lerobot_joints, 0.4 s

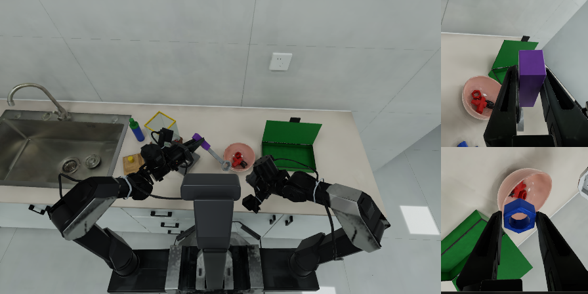R joints 47 81 -55 23 -13 -104, 244 -137 193, 46 34 -82, 44 72 54, 27. L joints -41 87 -42 -51 -6 -28, 334 55 328, 69 -73 -4, -59 -58 56, 18. Camera -95 -14 981, 52 -1 -85, 0 -100 1
{"right_j1.pos": 47.4, "right_j2.pos": 80.9, "right_j3.pos": -54.9, "right_j4.pos": 22.5, "right_j5.pos": -13.1, "right_j6.pos": -104.0, "right_grip.pos": 26, "left_j1.pos": -41.1, "left_j2.pos": 87.3, "left_j3.pos": -41.7, "left_j4.pos": -50.6, "left_j5.pos": -6.5, "left_j6.pos": -27.8, "left_grip.pos": 17}

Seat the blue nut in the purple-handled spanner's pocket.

{"right_j1.pos": 54.5, "right_j2.pos": 78.1, "right_j3.pos": -52.7, "right_j4.pos": 17.7, "right_j5.pos": -15.0, "right_j6.pos": -101.1, "right_grip.pos": 0, "left_j1.pos": -44.7, "left_j2.pos": 85.8, "left_j3.pos": -39.1, "left_j4.pos": -50.1, "left_j5.pos": -5.4, "left_j6.pos": -32.9, "left_grip.pos": 0}
